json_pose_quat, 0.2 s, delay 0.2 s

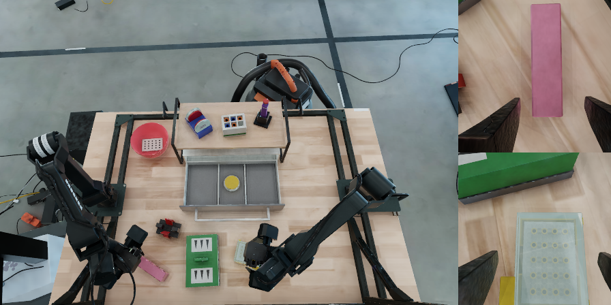R -210 -61 84, 14 52 -85, 97 -25 0, 79. L -222 316 81, -19 -31 -93, -86 51 0, 51. Camera -291 -10 1029, 43 2 -90, -2 -100 -3
{"right": {"position": [-0.210, -0.061, 0.084], "rotation": [0.170, -0.761, -0.587, -0.220], "gripper": 0.079}, "left": {"position": [-0.222, 0.316, 0.081], "rotation": [0.162, 0.484, -0.855, 0.090], "gripper": 0.051}}

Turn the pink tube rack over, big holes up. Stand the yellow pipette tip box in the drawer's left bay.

{"right": {"position": [-0.203, -0.055, 0.086], "rotation": [0.159, -0.766, -0.588, -0.205], "gripper": 0.080}, "left": {"rotation": [0.163, 0.484, -0.855, 0.090], "gripper": 0.050}}
